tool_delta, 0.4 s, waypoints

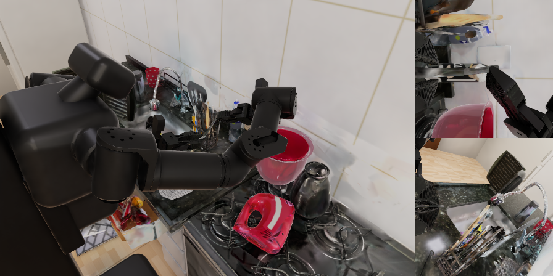R 37 633 940, -73 46 50, 66 67 35, 1. L -23 710 911, 88 16 46, 46 0 -89, 23. Camera 890, 0 61 79, 100 1 0

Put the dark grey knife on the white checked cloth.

R500500500499500500515 L500500500500500500477
